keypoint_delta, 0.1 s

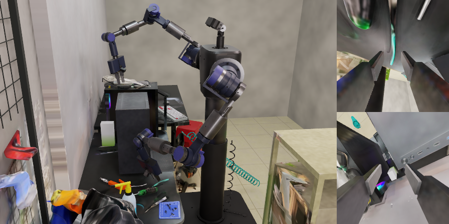R -329 556 2137, 17 99 2, -40 8 -91, 44. L -73 1036 1668, 32 91 28, -68 1 73, 32. Camera 1091, 0 34 94, 100 0 0

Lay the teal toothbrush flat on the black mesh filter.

R502502499502499506498500497 L505511505502499496496500502
